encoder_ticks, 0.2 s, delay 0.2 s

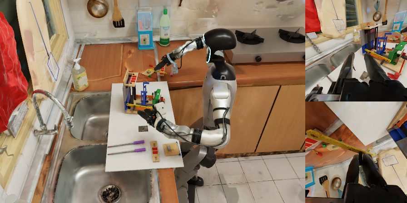R joints -44 -104 51 -20 -43 -15 23, 327 -241 107, 77 12 -63, 21 89 42, 8. L joints 5 60 1 -11 -51 -3 -30, 323 186 141, 78 -62 -5, -62 -77 -18, 23. Camera 143 1033 919, 12 -76 -64, -99 -16 0
1552,865,2625,1821,1564,1877,2312,8,2104,2730,2060,1917,1464,2010,1708,23

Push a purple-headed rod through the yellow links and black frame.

1579,843,2638,1795,1533,1928,2172,0,2104,2730,2060,1917,1464,2010,1708,23
